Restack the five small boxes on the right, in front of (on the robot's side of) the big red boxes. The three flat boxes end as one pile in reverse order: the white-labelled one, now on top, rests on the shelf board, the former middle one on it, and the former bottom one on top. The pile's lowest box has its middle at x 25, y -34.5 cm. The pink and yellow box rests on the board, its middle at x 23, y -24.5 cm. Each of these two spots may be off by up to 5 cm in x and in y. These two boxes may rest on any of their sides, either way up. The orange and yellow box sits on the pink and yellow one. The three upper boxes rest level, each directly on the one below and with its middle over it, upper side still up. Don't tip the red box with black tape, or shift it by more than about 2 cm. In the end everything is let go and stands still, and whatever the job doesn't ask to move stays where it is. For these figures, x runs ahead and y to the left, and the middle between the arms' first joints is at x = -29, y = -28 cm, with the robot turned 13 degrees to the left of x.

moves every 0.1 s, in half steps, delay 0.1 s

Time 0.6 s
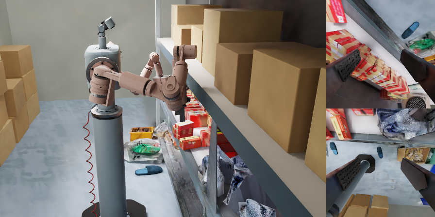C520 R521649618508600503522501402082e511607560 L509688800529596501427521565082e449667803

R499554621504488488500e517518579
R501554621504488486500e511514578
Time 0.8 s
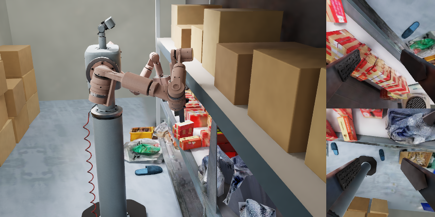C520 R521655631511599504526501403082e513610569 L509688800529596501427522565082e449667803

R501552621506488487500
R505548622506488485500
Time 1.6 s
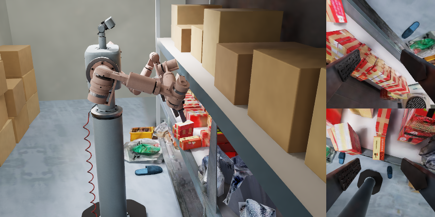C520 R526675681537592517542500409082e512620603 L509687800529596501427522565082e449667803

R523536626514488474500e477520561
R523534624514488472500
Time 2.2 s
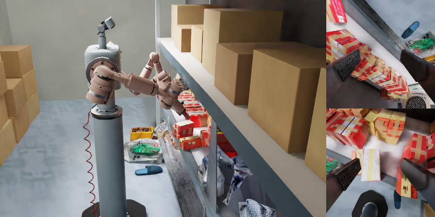C520 R535686719558573536553499415082e503629621 L509687800529596501427522565082e449667803

R510528556507496491500
R506516529505498497500
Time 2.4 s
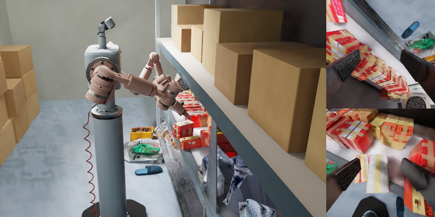C520 R537689726561569539555499416082e501631625 L509687800529596501427522565082e449667803

R501504508e492514501
Re494512497
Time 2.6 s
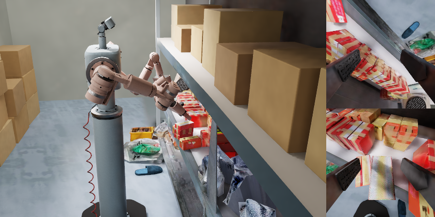C520 R537691728561568540555499417082e499632626 L509687800529596501427522565082e449667803

hold
hold
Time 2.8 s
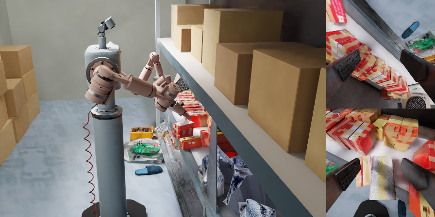C520 R537691729561568540556500417082e499633626 L509687800529596501427522565082e449667803

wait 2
R497512495
R493524489
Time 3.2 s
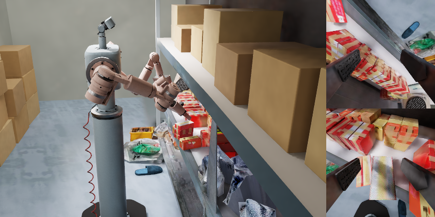C520 R537691729561568540555500417082e499634626 L509687800529596501427522565082e449667803

R493542489
R493556489500502500500
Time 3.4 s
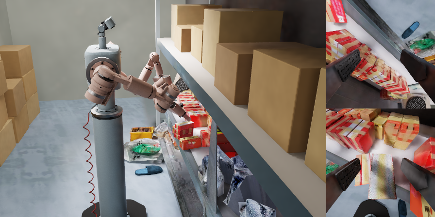C520 R536694728561568541556500417082e498635625 L509687800529596501427522565082e449667803

R497552492
R498542498e480534495
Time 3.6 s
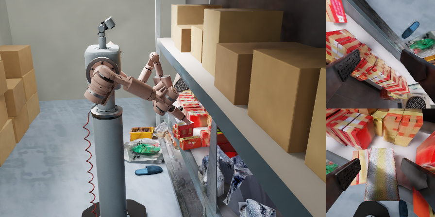C520 R536699727561568540555500416082e497638624 L509687800529596501427522565082e449667803

R500528502e482530497
R498518500
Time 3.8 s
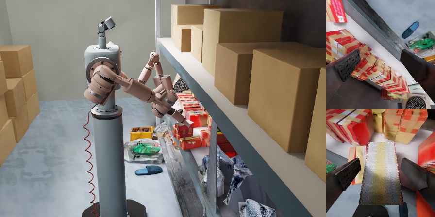C520 R536703727561568540555500417082e495641624 L509687800529596501427522565082e449667803

R498510500502500500460
R500504500500500500460
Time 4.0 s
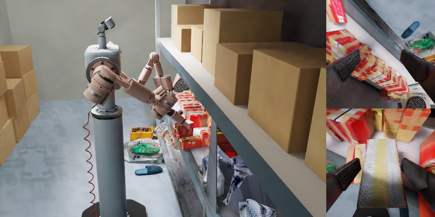C520 R536705727561568540555500416071e494643624 L509687800529596501427522565082e449667803

R500502500500500500460
R500500500500500500460
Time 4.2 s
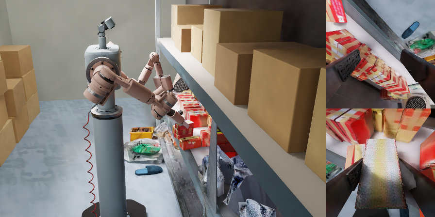C520 R536705727561568541555500417061e494643624 L509687800529596501427522565082e449667803

R500500500500500500460
hold
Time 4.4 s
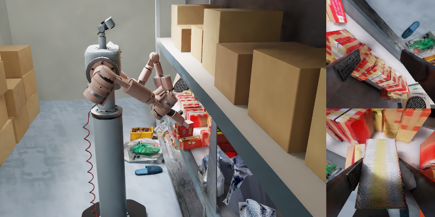C520 R536705727561568541555500417061e494643624 L509687800529596501427522565082e449667803

R492478487500502500490
R484454471500504500490
R479460430500516500490
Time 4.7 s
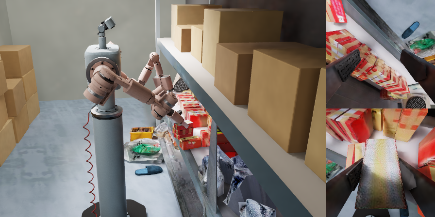C520 R534703725561568540554500416061e495643622 L509687800529596501427522565082e449667803

R481474394500526500490
R486500381498528500490
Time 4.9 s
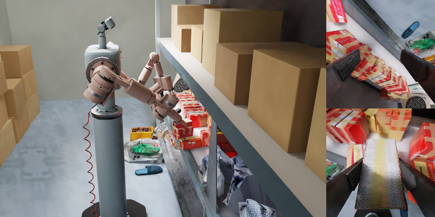C520 R532698716564568535547501412061e496643619 L509687800529596501427522565082e449667803

R491518378498530500490
R503522375498532500490e491536448
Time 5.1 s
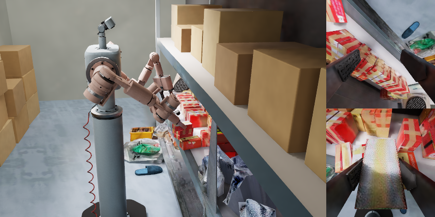C520 R531698703568568528537501407061e497645614 L509687800529596501427522565082e449667803

R516520375498534500490e493530449
R531518377500538500490
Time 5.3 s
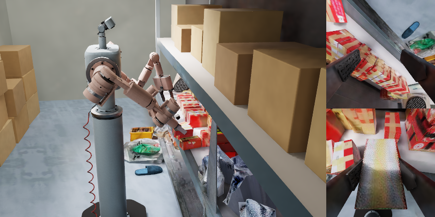C520 R532701687571568516522500402061e496649608 L509687800529596501427522565082e449667803

R545512383500540500490
R556514389498540500490
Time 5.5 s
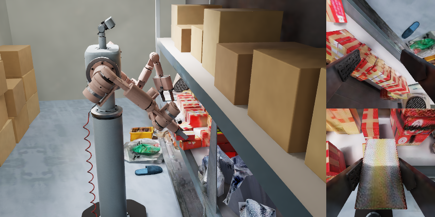C520 R535703677572568508511500401061e496651604 L509687800529596501427522565082e449667803

R562518392498540500490
R553536411500534500490
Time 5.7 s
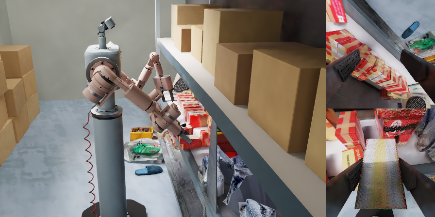C520 R541704666573568498496500400061e496651601 L509687800529596501427522565082e449667803

R540554431500526500490
R522554461498514500490
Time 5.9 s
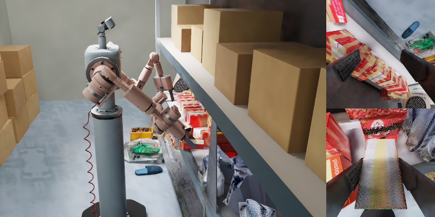C520 R546708658573568489484501401061e495652598 L509687800529596501427522565082e449667803

R506546485
R501524496
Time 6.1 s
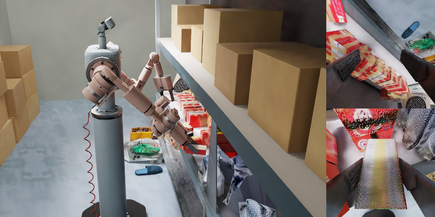C520 R549713654572568485480500402061e494654597 L509687800529596501427522565082e449667803

R500508498
hold
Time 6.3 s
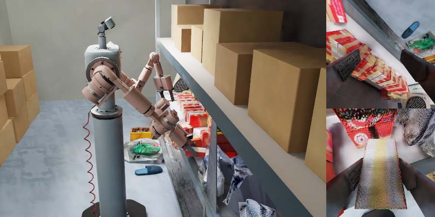C520 R548716653572568485480499402061e493655596 L509687800529596501427522565082e449667803

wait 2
R500510500502502500490
R500522500
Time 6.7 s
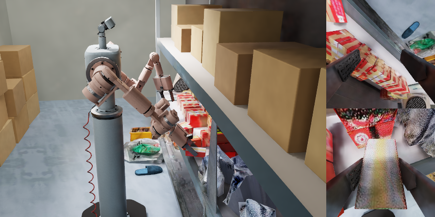C520 R548716654572568485480500402061e493655596 L509687800529596501427522565082e449667803

R500522500
R498518500
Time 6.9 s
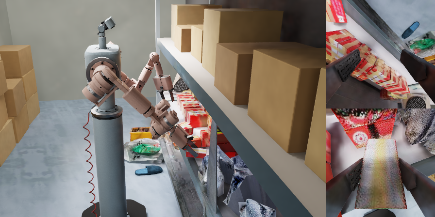C520 R549718653572568485479500402061e492656596 L509687800529596501427522565082e449667803

R500510500
R500506500
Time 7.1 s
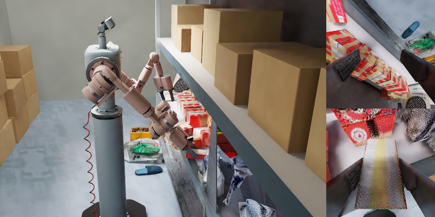C520 R549720653572568485479501402061e492656596 L509687800529596501427522565082e449667803

R500504500500502500519
R500502500500500500519
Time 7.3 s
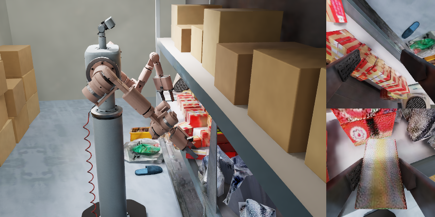C520 R549720653572568485479500402065e492657597 L509687800529596501427522565082e449667803

R500502502500500500510
hold
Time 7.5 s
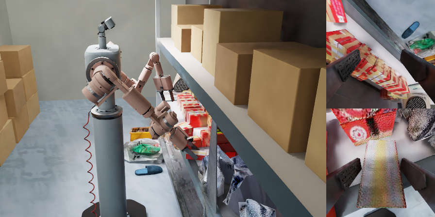C520 R549720653572568485479501402080e492657597 L509687800529596501427522565082e449667803

hold
hold
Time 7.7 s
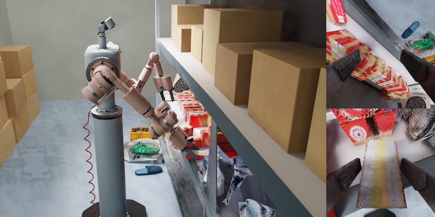C520 R549721653572568485479500402080e492657597 L509687800529596501427522565082e449667803

hold
R491472507500498502500
R482444514
R473432549501484504500
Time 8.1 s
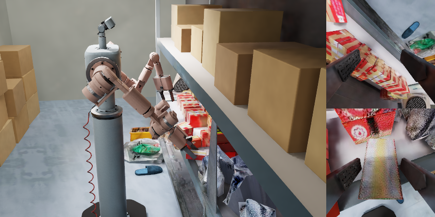C520 R547718654571569485479500402080e492656597 L509687800529596501427522565082e449667803

R462428584503472508500
R461448608503464510500
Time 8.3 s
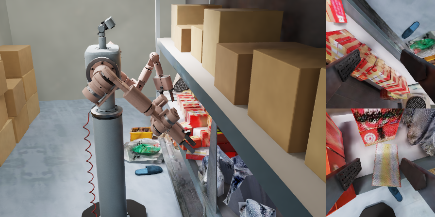C520 R543711660570571490487499401080e494653599 L509687800529596501427522565082e449667803

R463470618503458510500
R463478622500458512500
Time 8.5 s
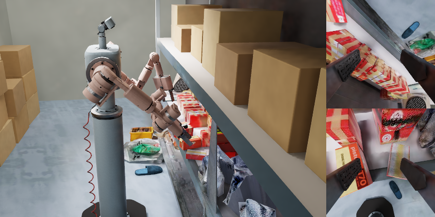C520 R539706672568573501502500400080e496650603 L509687800529596501427522565082e449667803

R463480622498458514500
R460478624498458512495
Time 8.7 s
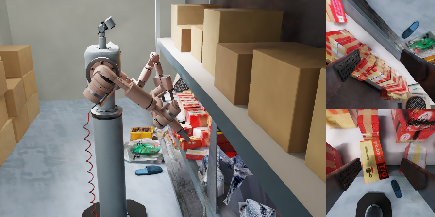C520 R534704688561578513522499402080e497647609 L509687800529596501427522565082e449667803

R460478624498458512495
R463486616498462512500
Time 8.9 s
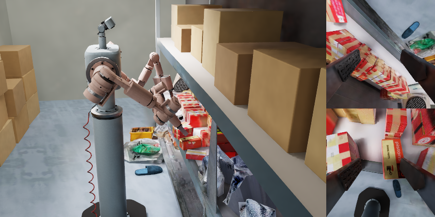C520 R531702697557580520534499406077e497645613 L509687800529596501427522565082e449667803

R469492609497466510500
R479510576497476508500
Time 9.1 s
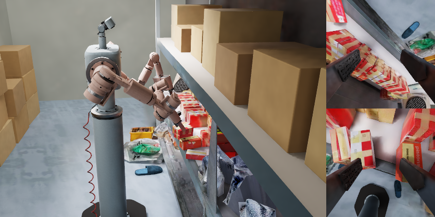C520 R527701709550582526547499412076e497642619 L509687800529596501427522564082e449667803

R489524549499486506500
R495518522500494502500
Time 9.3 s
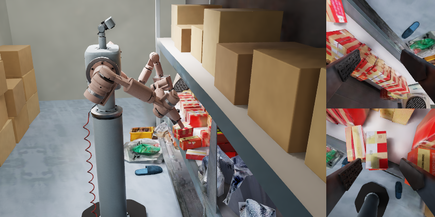C520 R526702717546584529554500416076e496640623 L509687800529596501427522564082e449667803

R497504506
hold
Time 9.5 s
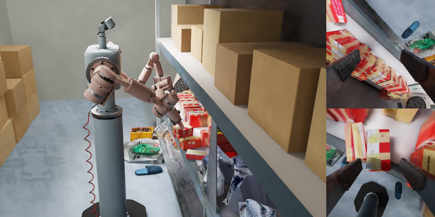C520 R526704718545584530555500417076e495641624 L509687800529596501427522565082e449667803

hold
hold
R500508502500500500507
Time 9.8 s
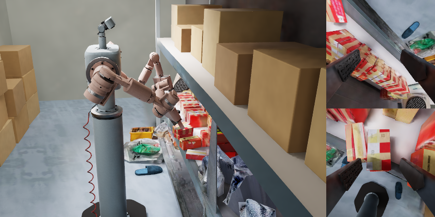C520 R525704718545584530555500417076e495641624 L509687800529596501427522564082e449667803

R499516506500500500507
R499528506
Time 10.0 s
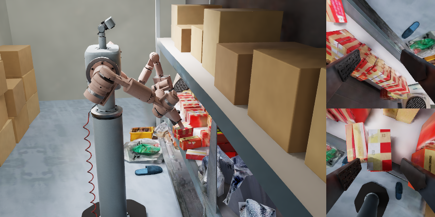C520 R525705719545584530555500417082e495641624 L509687800529596501427522564082e449667803

R499536506
R500534502
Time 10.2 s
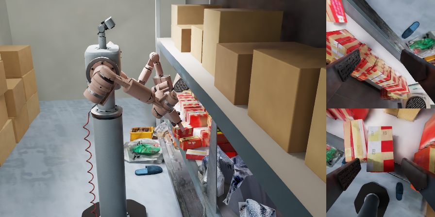C520 R526708720545584530555500416082e494642625 L509687800529596501427522564082e449667803

R500528502
R500518500
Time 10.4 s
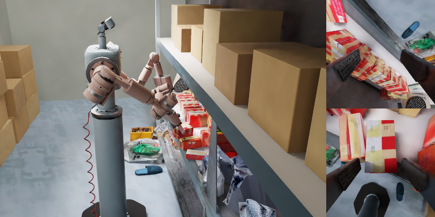C520 R526711720545584530555500416082e493643625 L509687800529596501427522564082e449667803

R500512500
R500506500500500500460
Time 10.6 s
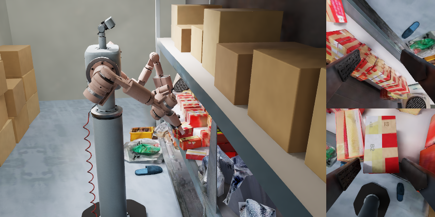C520 R526713720545584530555500416082e492644625 L509687800529596501427522564082e449667803

R500504500500500500460
R500502500500500500460
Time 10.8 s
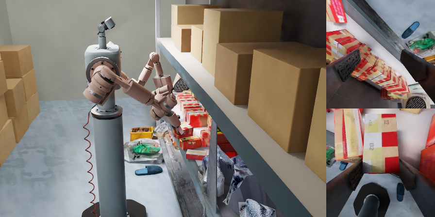C520 R526713720545584530555500416060e492644625 L509687800529596501427522564082e449667803

R500502500500500500460
R500500500498500500460
